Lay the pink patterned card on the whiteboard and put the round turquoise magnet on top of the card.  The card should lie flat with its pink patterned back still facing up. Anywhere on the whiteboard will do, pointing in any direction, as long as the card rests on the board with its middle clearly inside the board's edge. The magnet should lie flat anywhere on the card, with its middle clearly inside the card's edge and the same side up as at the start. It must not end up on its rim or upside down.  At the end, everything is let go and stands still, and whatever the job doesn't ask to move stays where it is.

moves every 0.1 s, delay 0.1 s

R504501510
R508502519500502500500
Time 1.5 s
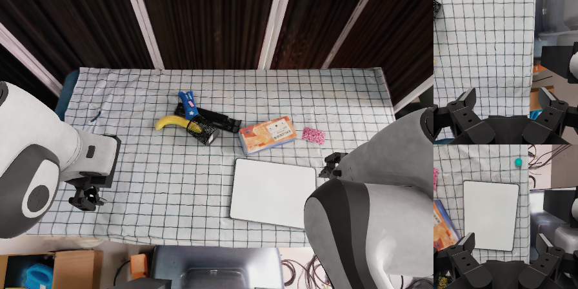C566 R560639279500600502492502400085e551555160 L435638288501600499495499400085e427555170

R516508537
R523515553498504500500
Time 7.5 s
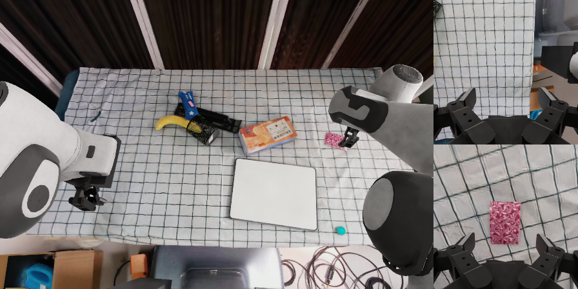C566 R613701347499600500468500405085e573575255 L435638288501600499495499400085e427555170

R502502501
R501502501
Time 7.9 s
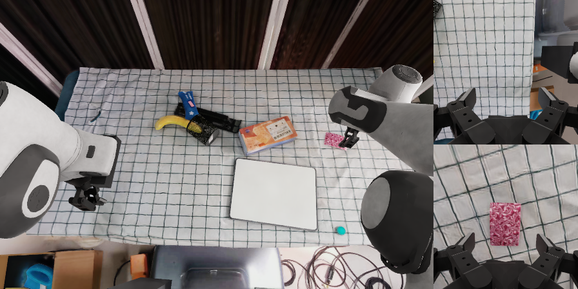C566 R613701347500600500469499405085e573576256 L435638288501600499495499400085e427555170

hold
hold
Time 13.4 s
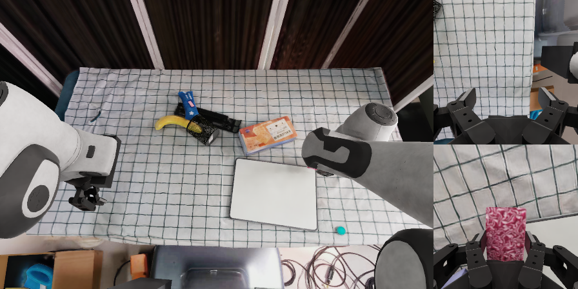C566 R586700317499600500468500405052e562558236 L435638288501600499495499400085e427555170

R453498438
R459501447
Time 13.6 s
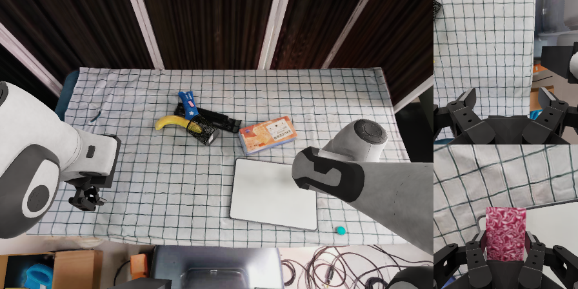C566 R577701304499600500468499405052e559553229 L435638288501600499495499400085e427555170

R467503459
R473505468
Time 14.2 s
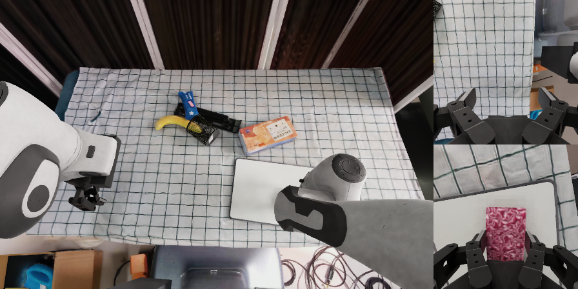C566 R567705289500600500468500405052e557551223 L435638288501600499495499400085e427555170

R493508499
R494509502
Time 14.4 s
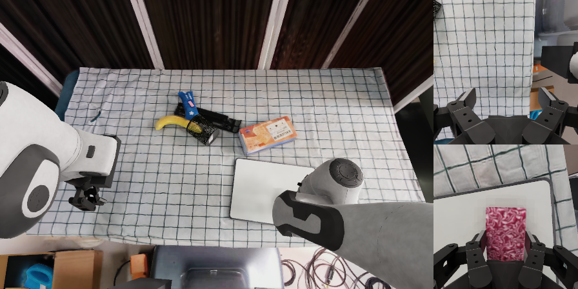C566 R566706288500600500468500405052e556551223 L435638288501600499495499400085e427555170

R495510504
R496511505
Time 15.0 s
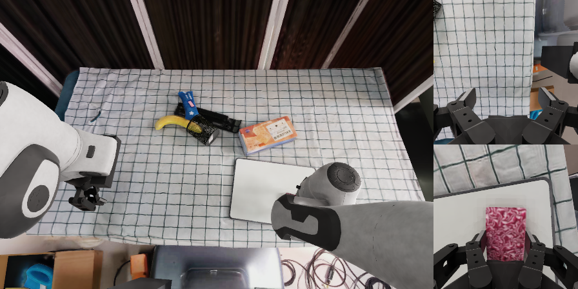C566 R566708287500600501468501405052e556552225 L435638288501600499495499400085e427555170

R496506507
R496506507
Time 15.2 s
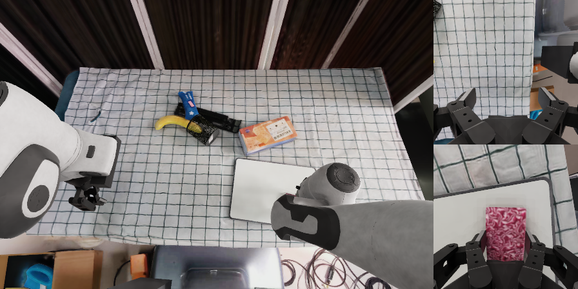C566 R566708287500600501468501405052e556552226 L435638288501600499495499400085e427555170

R496506507
R496506507
R496506507
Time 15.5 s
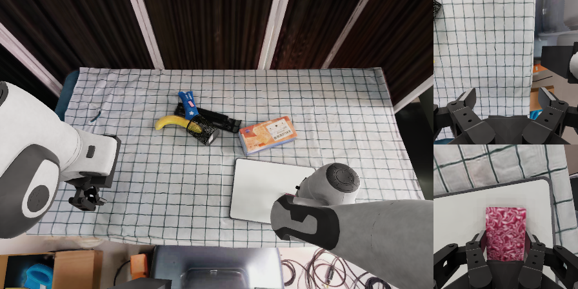C566 R565709287500600501468501405052e556552226 L435638288501600499495499400085e427555170

R498506507
R499505506
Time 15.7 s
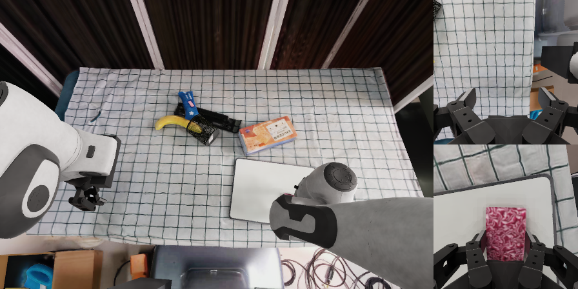C566 R564709287500600500468500405052e556553227 L435638288501600499495499400085e427555170

R501505504
R501504502
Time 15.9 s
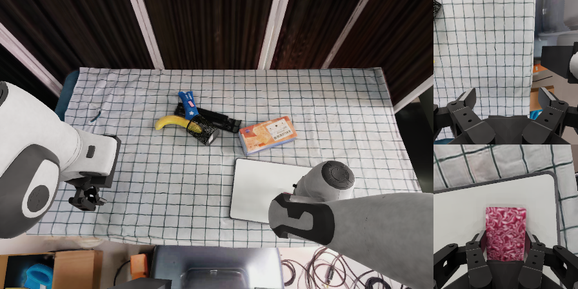C566 R564710288500600500468500405052e556553229 L435638288501600499495499400085e427555170

R501503501
hold
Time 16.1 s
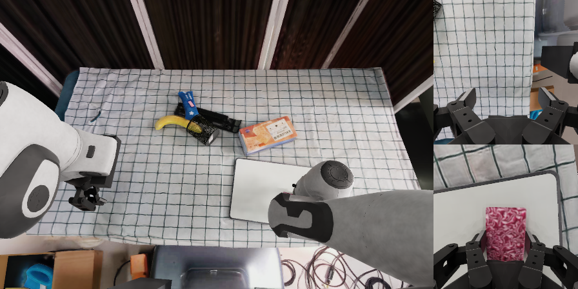C566 R564711288500600500468500405052e556554230 L435638288501600499495499400085e427555170

hold
hold
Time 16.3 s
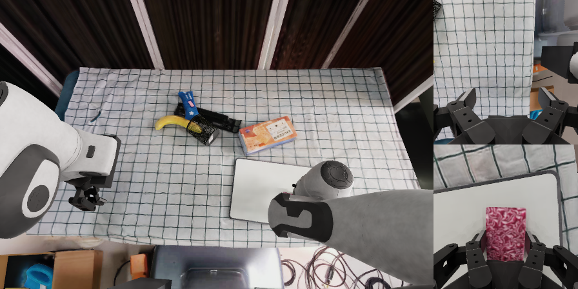C566 R564711288500600500468500405052e556554230 L435638288501600499495499400085e427555170

hold
R501500500500500500521
R501500500500500500521
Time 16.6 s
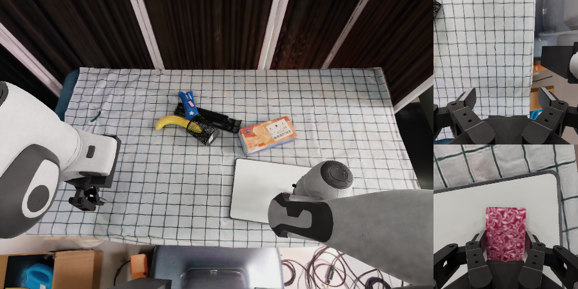C566 R564711288500600500468500405052e556554230 L435638288501600499495499400085e427555170

R501500500500500500521
R501500500500500500515
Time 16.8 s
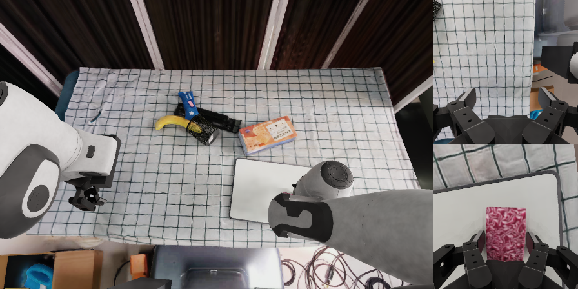C566 R564711289500600500468500405070e556554230 L435638288501600499495499400085e427555170

hold
hold
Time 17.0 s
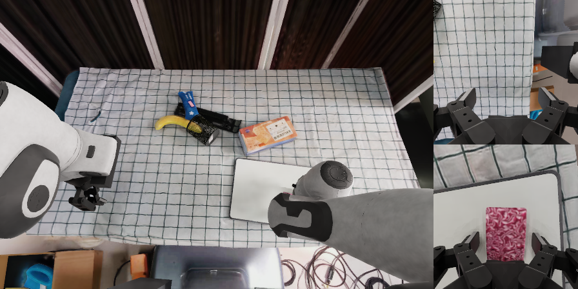C566 R564712289500600500468500405073e556554230 L435638288501600499495499400085e427555170

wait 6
R502489499
R502479498
R515470490
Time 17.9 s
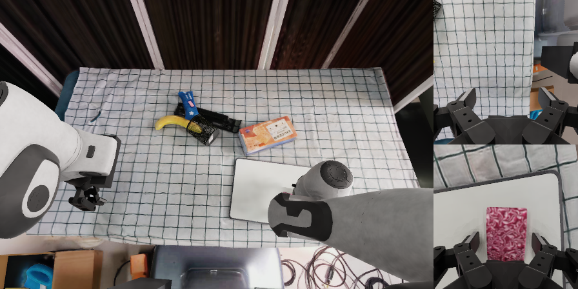C566 R564711289501600500469500405073e556554230 L435638288501600499495499400085e427555170

R527462480
R547463464
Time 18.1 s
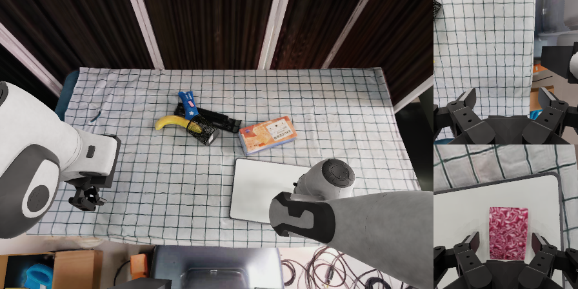C566 R566709289501600500468500405073e557553227 L435638288501600499495499400085e427555170

R562468449
R565478442500499501494
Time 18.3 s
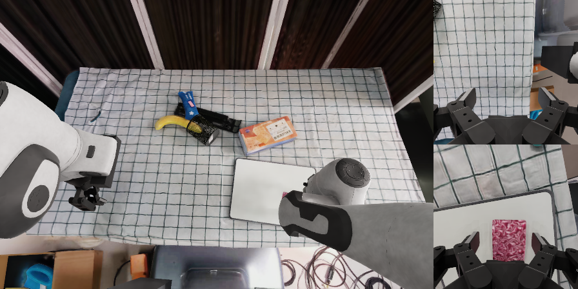C566 R573704286501600500467501406073e558551221 L435638288501600499495499400085e427555170

R561486442500499502494
R547492450500498502491
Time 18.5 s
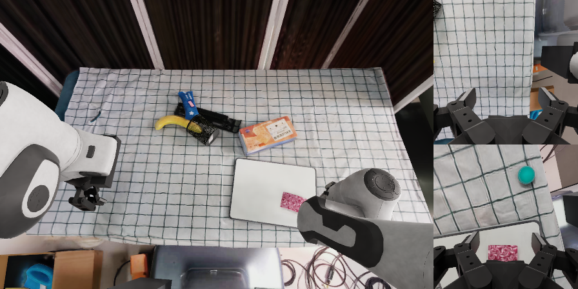C566 R585702279502600500466501406070e560549215 L435638288501600499495499400085e427555170

R537496459
R524498470500498501495
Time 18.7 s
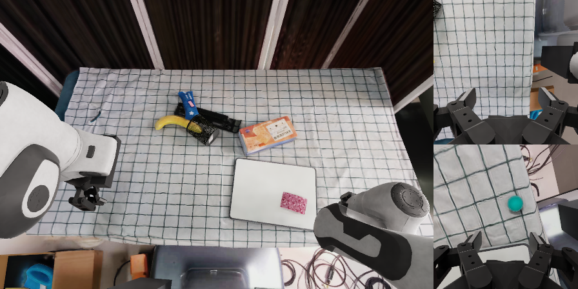C566 R594701272501600500466501406065e562548211 L435638288501600499495499400085e427555170

R515499478
R506498486
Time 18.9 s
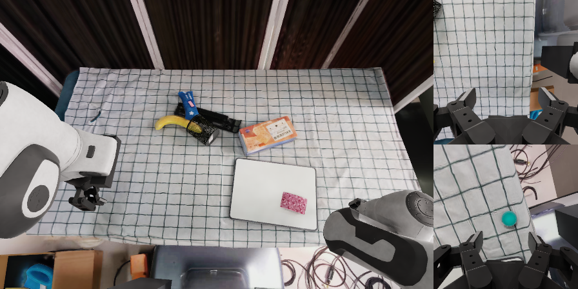C566 R598701268501600500466500406063e563548210 L435638288501600499495499400085e427555170

R500498490500497501500
R497498493501497501500
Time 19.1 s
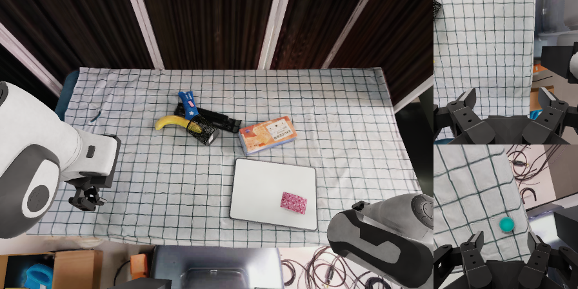C566 R600702267501600499466500406062e564548210 L435638288501600499495499400085e427555170

R496498494501497501500
R496498494
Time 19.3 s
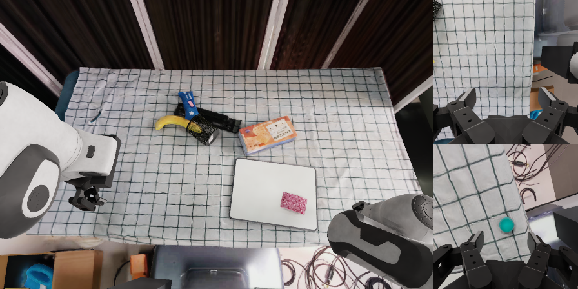C566 R600702267501600499466500406062e564548210 L435638288501600499495499400085e427555170

R496498494
R496497494
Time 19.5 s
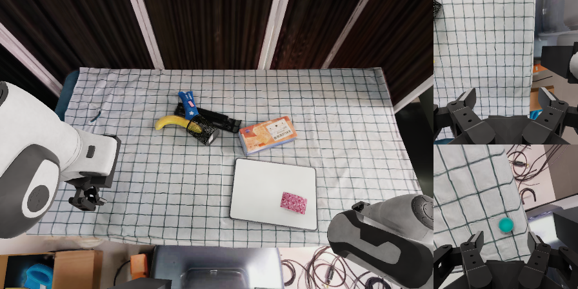C566 R600702266501600499467500406062e564548209 L435638288501600499495499400085e427555170

R497496497
R498496499
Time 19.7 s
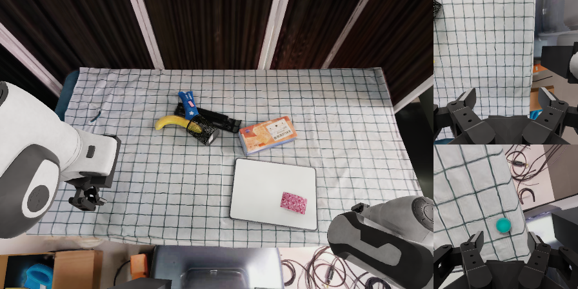C566 R600702265501600499468499405062e564548209 L435638288501600499495499400085e427555170

R498497501
R499498501
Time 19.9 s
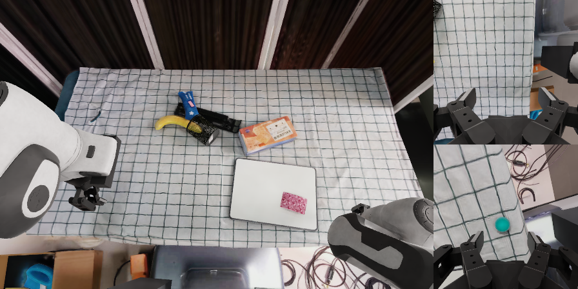C566 R599701265501600500469500405062e563548207 L435638288501600499495499400085e427555170

hold
hold
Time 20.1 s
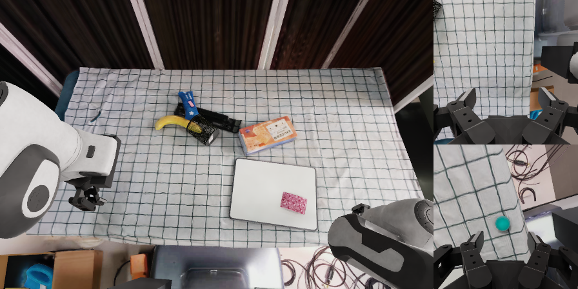C566 R599701265501600501469501405062e563548207 L435638288501600499495499400085e427555170

hold
hold
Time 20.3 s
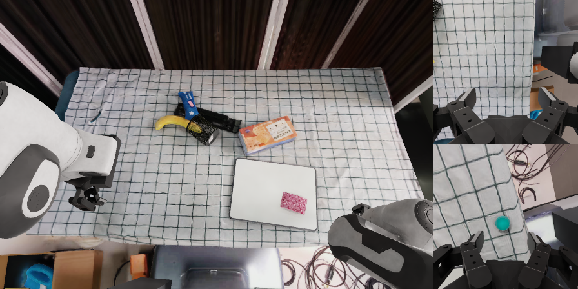C566 R599701265501600501469501405062e563548206 L435638288501600499495499400085e427555170

hold
hold
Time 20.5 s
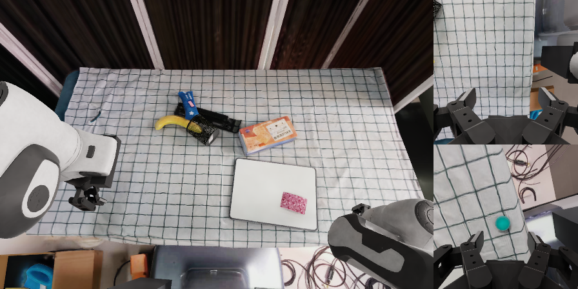C566 R599701265500600501468501405062e563548206 L435638288501600499495499400085e427555170

hold
hold
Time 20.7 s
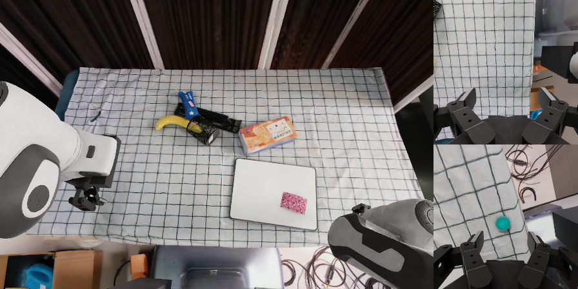C566 R599701265500600501468501405062e563548206 L435638288501600499495499400085e427555170

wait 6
R503508502
R505515503
R507520504
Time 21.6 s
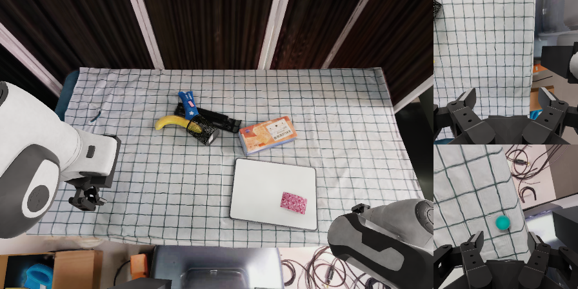C566 R599701265500600501468501405062e563548207 L435638288501600499495499400085e427555170

R508524504
R508524504
